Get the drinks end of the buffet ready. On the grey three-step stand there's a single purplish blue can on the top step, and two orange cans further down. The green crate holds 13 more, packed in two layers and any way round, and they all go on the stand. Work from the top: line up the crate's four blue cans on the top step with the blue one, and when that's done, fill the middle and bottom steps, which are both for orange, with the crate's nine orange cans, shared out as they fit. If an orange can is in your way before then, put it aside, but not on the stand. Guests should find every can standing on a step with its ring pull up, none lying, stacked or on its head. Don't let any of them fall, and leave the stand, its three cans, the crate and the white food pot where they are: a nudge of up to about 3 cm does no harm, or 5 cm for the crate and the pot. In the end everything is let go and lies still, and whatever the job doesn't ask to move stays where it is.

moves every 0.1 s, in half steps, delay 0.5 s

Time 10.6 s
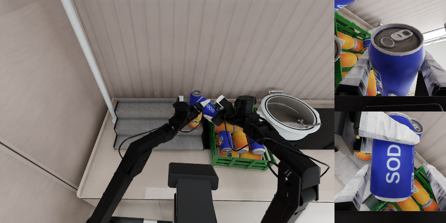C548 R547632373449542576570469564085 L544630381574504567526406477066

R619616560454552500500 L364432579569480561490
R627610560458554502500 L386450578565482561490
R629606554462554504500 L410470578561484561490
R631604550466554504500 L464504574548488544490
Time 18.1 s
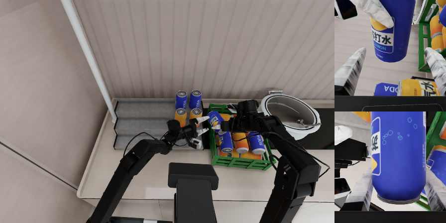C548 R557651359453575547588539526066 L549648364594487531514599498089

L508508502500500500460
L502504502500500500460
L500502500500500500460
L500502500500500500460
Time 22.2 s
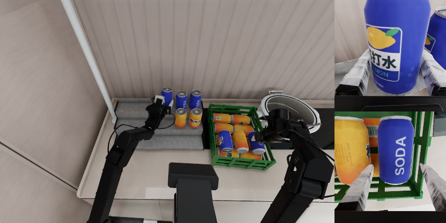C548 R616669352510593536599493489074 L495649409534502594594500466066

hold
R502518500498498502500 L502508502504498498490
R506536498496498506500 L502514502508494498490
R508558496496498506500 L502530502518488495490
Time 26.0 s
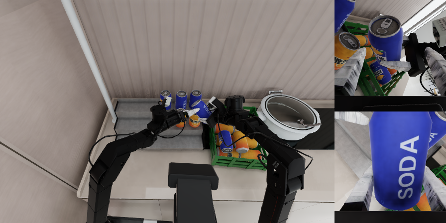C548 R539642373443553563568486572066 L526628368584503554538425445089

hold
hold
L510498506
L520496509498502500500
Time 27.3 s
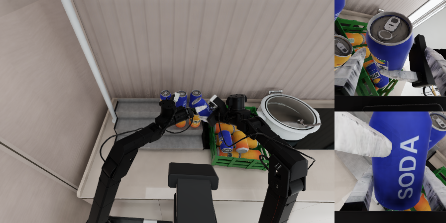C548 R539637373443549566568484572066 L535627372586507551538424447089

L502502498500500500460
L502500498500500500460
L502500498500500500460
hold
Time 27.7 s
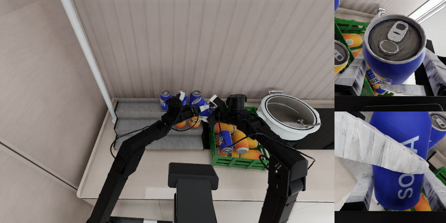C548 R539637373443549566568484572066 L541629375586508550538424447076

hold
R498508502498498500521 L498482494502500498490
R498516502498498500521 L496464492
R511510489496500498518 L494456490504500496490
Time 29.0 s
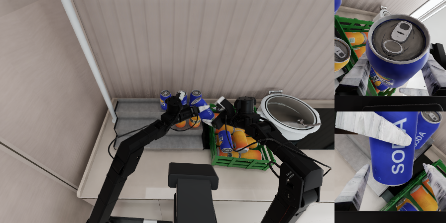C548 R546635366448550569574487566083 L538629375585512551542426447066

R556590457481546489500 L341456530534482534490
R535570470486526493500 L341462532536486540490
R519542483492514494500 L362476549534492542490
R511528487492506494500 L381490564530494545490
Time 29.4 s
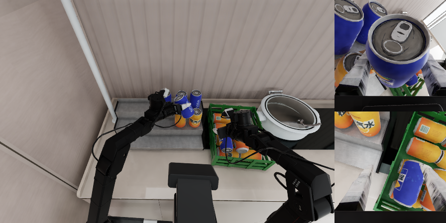C548 R564655360487568572598497521074 L515632383577520561559443443066

R506520490492502496500 L420518578522498533490
R506518490492500496500 L450546587515500521490
R506516490494500496500 L474558573507500512490
R508518490494500496500 L487554555
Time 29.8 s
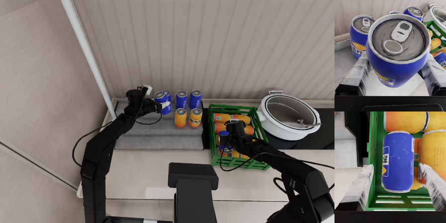C548 R573667355510573567599494492074 L489632389567528569575475438066

R506514492494500496500 L493522530
R504508496 L495490514508500500490
R502504498 L494470504510500498490
L496462502512500497490
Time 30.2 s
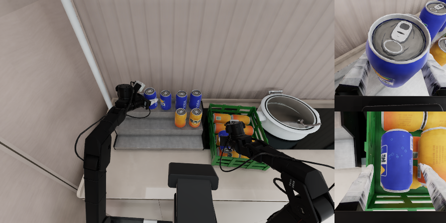C548 R574668354511574567599494491074 L475637401560533573577499437066

L496464502510500498490
L494466502510498498490
L496472500508498500490
L496482500
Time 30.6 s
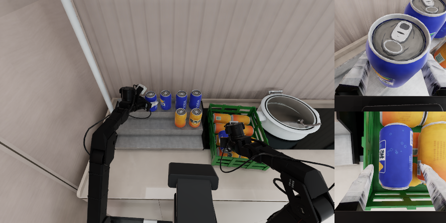C548 R574670353512575565599492491074 L475647406560537571577498436066

L498492500
hold
hold
hold
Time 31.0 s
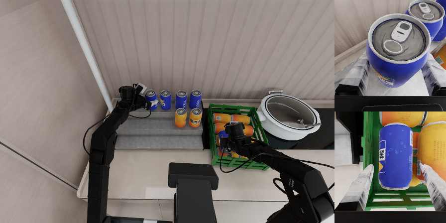C548 R574670353512575565599492491074 L476644406560534572577499436066

R500518500 L498512508
R502536500498500496500 L499524514496502502490
R506558496496498494500 L499538522
R506570496496498494500 L499550528494502502490
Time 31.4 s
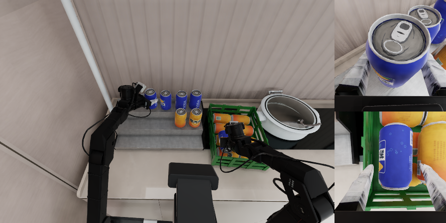C548 R574670353512575565599492491074 L475642406560533573577500436066

R506560494 L501548524
R506544496 L501540518
R504520500500500500460 L500524510
R502506500500500500460 L502510504
R502500500500500500460 L502504502
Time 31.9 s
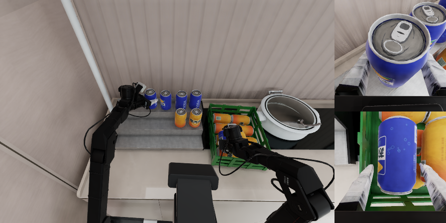C548 R575677353513575565599490491074 L475645408560534572577500436066

R500498500500500502460
R500498500500500502460
L502508500500500500516
L502512500500500500516
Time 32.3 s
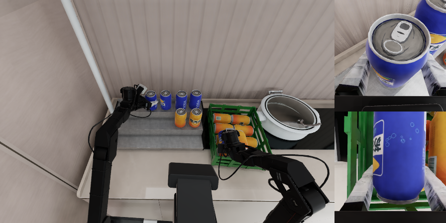C548 R575684353514576564599488491066 L475650411560536571577499436066

R498476500 L491508488498500500514
R496454500502500500490 L481516475492500500500
R486422501506500506490 L460508452492500502500
R476394509513500511490 L445490435494498502500
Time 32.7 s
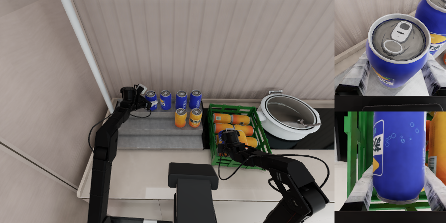C548 R575684353514576564599489491066 L475650411560536572577500436066

R441390515516504541490 L464472416508510506509
R413404514517510567490 L489460404527526511509
R393416513510510580490 L531468398543540514505
R387418514506510586490 L557480399553548515500
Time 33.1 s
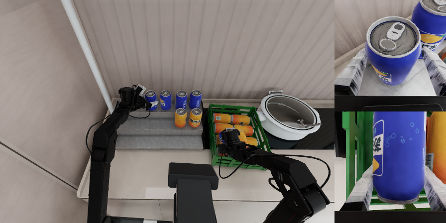C548 R576683351515578561599487492066 L474648410561533572576501435081

R383412518502510588490 L582498406561552515500
R383414520498510588490 L594514413561552513500
R381414522492508588490 L604532419561550509500
R381414520488506587490 L608542425560550507500
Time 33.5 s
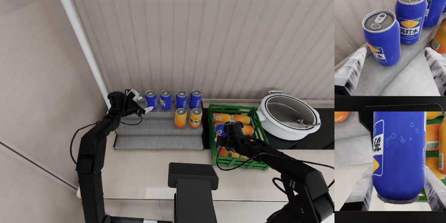C548 R566668352499577563598513487066 L468643396566529569570511429089

R389420515484502577490 L607558433554546505500
R396424511483498571490 L603566441546540502500
R424438508490496551490 L582566460528528501500
R446452505498494532490 L563562477510520502500
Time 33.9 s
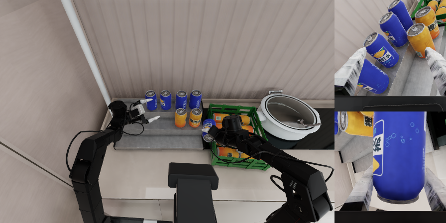C548 R542655354457566562566570472066 L484636377587504549537560429089

R474464503501496518490 L536548492498510504500
R486466503506498510490 L518538501492504504500
R494468500508500508490 L508528502490500502500
R496468500508500506490 L506524502492500502500
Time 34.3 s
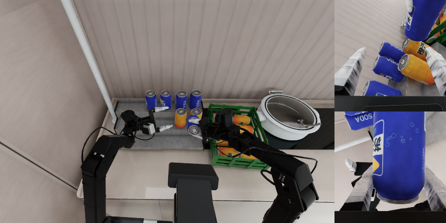C548 R522645357431547555524587456066 L501638364597489521519588456089

R496470498508500506490 L504524502492502504500
R496470498508500506490 L504526502490502504500
R496474500508498504490 L502520502492500502500
R498484500 L502512502
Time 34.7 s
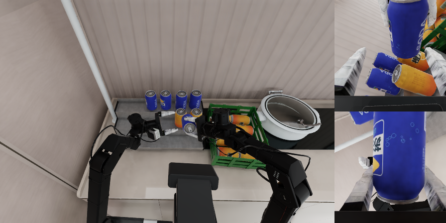C548 R518644357426543552517586453066 L507642361598488514516590460089

R500492500 L502506500
hold
hold
hold
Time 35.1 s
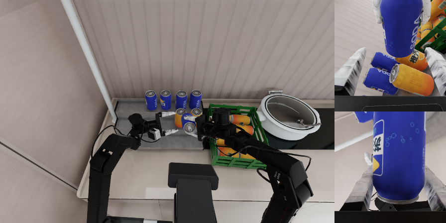C548 R517641357425541553516588455066 L507643361598490514515589458089

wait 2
L514498501
L528496503
L550492506498500500500
L566492507496502500500
L570492505
L566496505
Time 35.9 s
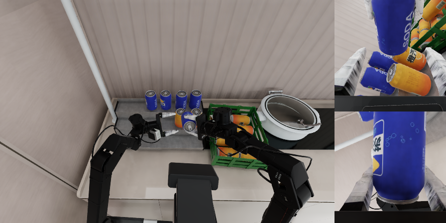C548 R517640357425539553515588456066 L508645362599490514515589456089

L548500504
L534504502
L518504501500500500460
L508504502500500500460
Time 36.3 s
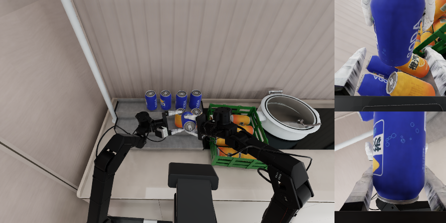C548 R517640357425539553515588456066 L517643363598491515515588455089

L502502502500500500460
L500502502500500500460
L500502502500500500460
L500502502502500500460
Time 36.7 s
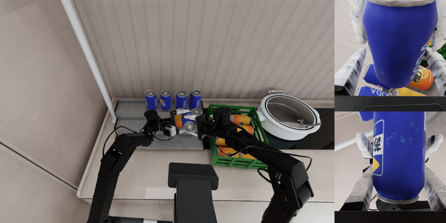C548 R517640357425539553515588456066 L525642364599491514515588454082

hold
hold
R498508500498500500520 L498488498
R496516502498500500520 L496474496504498498490
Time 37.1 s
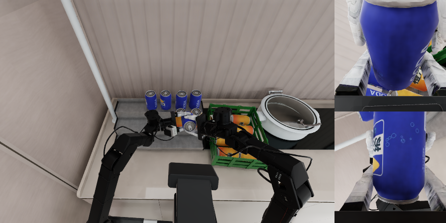C548 R517640357425539553515588456066 L525642364599491514515588454066

R512512491498500500518 L494464494506498498490
R529516477494500496500 L494452492510500494490
R561514473493502488500 L476452501504496494490
R585516476495502480500 L459456512500490494490
R616540492496502460500 L417458530488478493490
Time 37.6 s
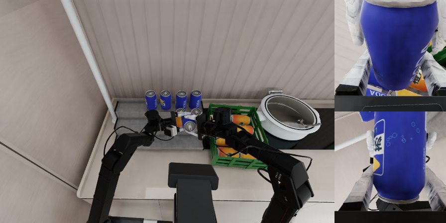C548 R517639357425538554515589457075 L525643364599491514514587453066

R634560505499502444500 L380460548480468491490
R645572515497500438500 L352454551475460489490
R647578511493494436500 L342450548473458487490
R647580507487488439500 L340446542469456481490
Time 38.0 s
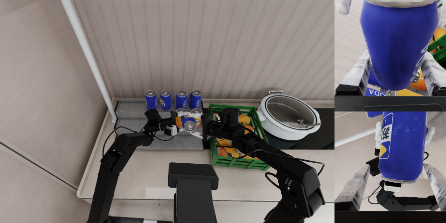C548 R524635353425537554517590461085 L524642364599492515514586451066

R644584503481486441500 L340444542465454478490
R644588499475480445500 L342448544463452472490
R642590493471474447500 L346450548458450468490
R634592493468472458500 L361466565456454466490
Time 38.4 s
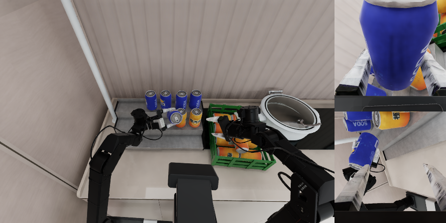C548 R549642353441558555550581469085 L504642373593496536528572436066

R622592492468472466500 L376478578458458464490
R588576494473480477500 L410504588471468471490
R556560491477490489500 L438536593481478479490
R526540491484496497500 L470548574489488489490
